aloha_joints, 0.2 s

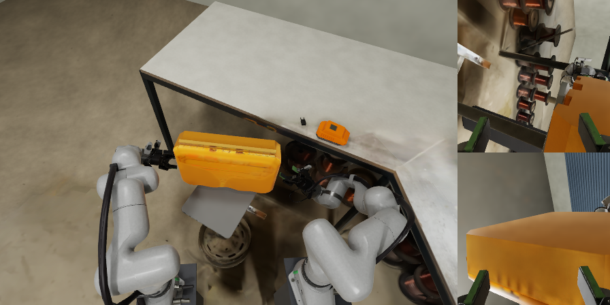R joints 113 -96 -145 -90 51 87 -61, 518 -298 873, 34 76 55, 9 56 -83, 90. L joints 13 79 8 -62 -69 94 48, 658 287 789, 0 -91 -41, 13 -40 91, 91. Camera -178 22 2120, 55 -2 -83, -5 -100 -2
[0.222, 1.371, 0.142, -1.087, -1.211, 1.648, 0.843, 1.00, 1.972, -1.680, -2.533, -1.569, 0.891, 1.515, -1.064, 1.00]

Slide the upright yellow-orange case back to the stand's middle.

[0.213, 1.362, 0.127, -1.101, -1.169, 1.700, 0.927, 1.00, 1.991, -1.722, -2.524, -1.507, 0.904, 1.497, -1.148, 1.00]
